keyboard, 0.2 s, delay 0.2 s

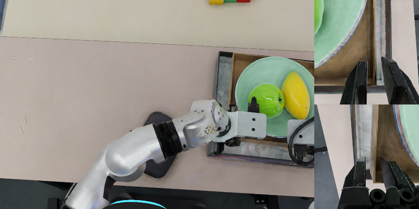R 333 806 155, -16 99 0, 12 2 99, 18. L 178 807 173, 51 85 -8, -12 -2 -99, 17. Camera 911, 0 95 30, 100 0 0

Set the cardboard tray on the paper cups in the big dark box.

R> r8 L> d1 r10
